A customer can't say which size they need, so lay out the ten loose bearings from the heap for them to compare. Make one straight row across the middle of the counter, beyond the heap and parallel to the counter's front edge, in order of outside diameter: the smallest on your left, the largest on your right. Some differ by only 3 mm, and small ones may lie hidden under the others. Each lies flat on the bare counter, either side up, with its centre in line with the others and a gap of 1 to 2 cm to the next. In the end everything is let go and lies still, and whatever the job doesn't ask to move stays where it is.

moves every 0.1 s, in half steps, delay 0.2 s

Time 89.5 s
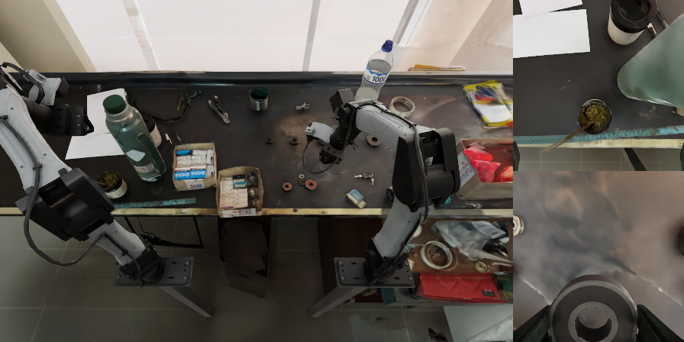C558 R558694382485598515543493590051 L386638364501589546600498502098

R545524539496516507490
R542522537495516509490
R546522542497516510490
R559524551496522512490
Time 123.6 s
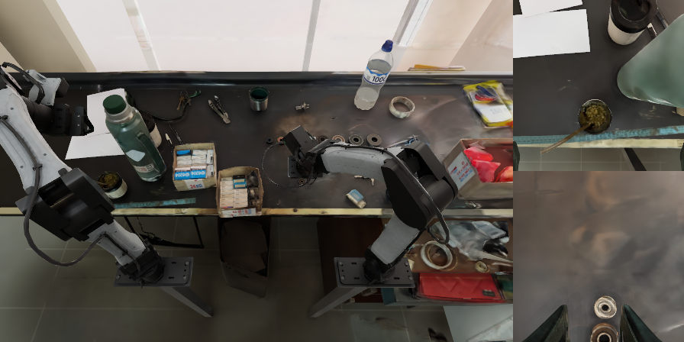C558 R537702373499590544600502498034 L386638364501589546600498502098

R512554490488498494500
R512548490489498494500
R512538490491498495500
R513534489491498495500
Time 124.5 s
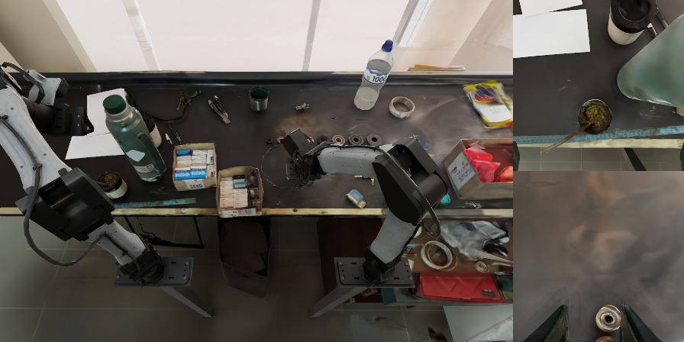C558 R537707374500590543600501499034 L386638364501589546600498502098

R505508496
R501504498
hold
hold
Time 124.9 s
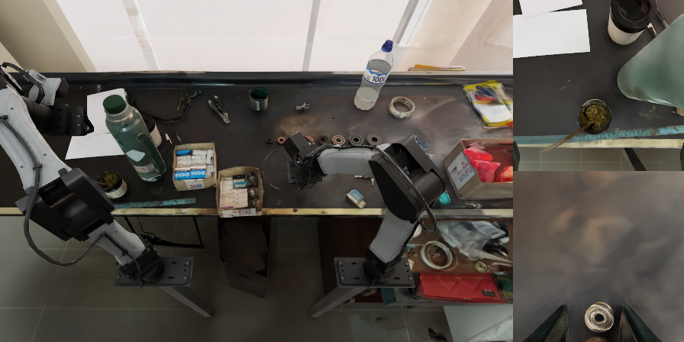C558 R538709372501591541600499499034 L386638364501589546600498502098

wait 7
R503502499498502499477
R501502498498502499477
R504502497499502497489
R504502497499502497494
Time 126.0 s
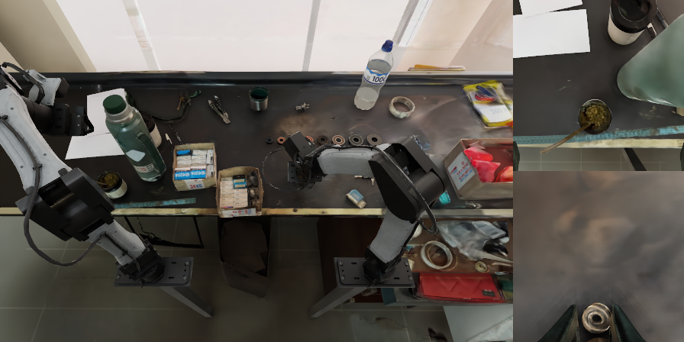C558 R538709373500591541600500500020 L386638364501589546600498502098

R503502499499500497494
R503502499499500497494
R501492503502500501504
R500482504
R497468505505500503500
R495452509509500505500
R491442513513500509500
R487432520517500511500
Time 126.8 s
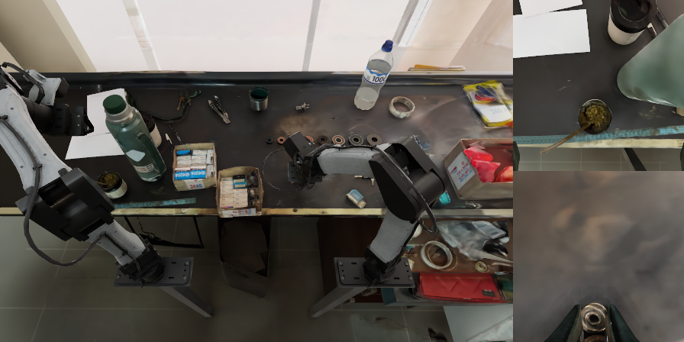C558 R538709372501592539600499500017 L386638364501589546600498502098

R484436523517500511500
R485444521515500510500
R484450523515500510500
R483450525515500510500
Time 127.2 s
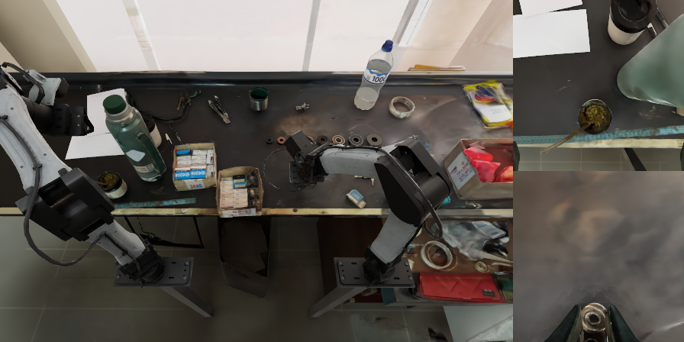C558 R539707371501592539600499500017 L386638364501589546600498502098

R484450523515500510500
R484450523515500510500
R485456521513500509500
R489470517510500507500
R495488509
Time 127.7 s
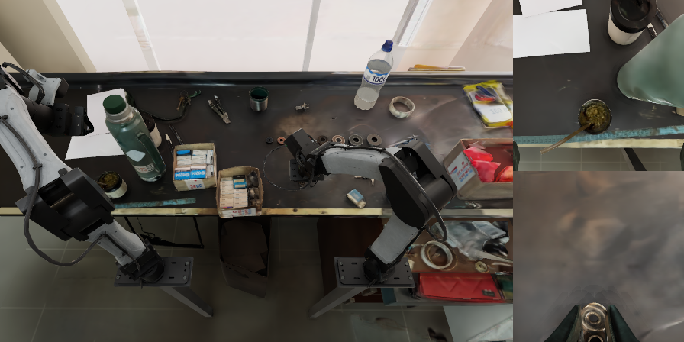C558 R538704372499591542600501500017 L386638364501589546600498502098

R497496505
R498498504
hold
hold
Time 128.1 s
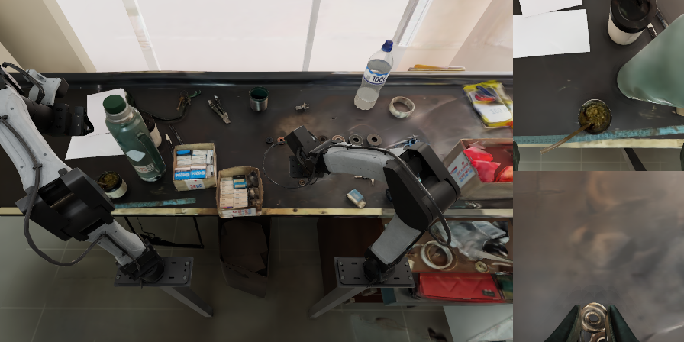C558 R537701373497589545600503500017 L386638364501589546600498502098

hold
hold
R479496510499494497500
R459494519499486497500
R436496528497474496500
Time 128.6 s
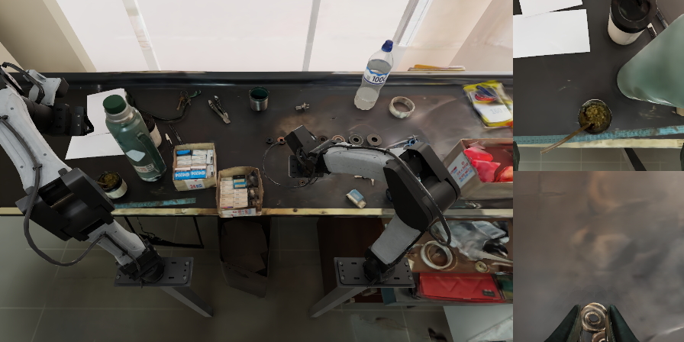C558 R537701374497589545600504500017 L386638364501589546600498502098

R428516521489462490500
R439526509488464489500
R433524508488458489500
R426522509488454489500
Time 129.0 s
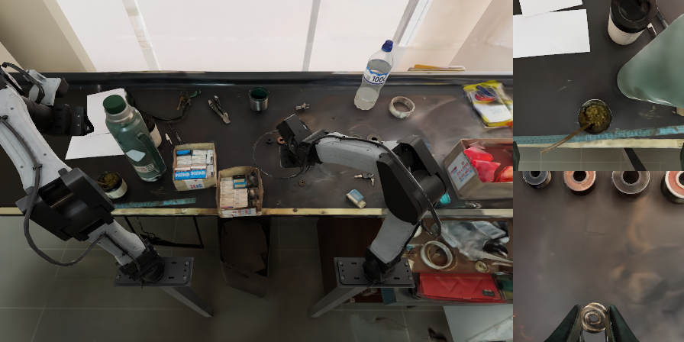C558 R528696381492587548600504509017 L386638364501589546600498502098

R439524505488462492500
R439526505488458492500
R433526508487454491500
R441528506488460494500
